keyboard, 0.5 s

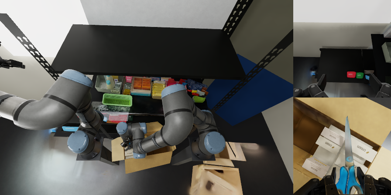R -109 1148 235, 11 99 -12, -78 1 -63, 47. L -747 601 552, 0 88 48, 100 0 0, 88. Camera 1015, 2 86 51, 100 -2 0

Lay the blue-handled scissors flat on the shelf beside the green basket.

R> d83 r75 w26 i1 e28 j1 x38
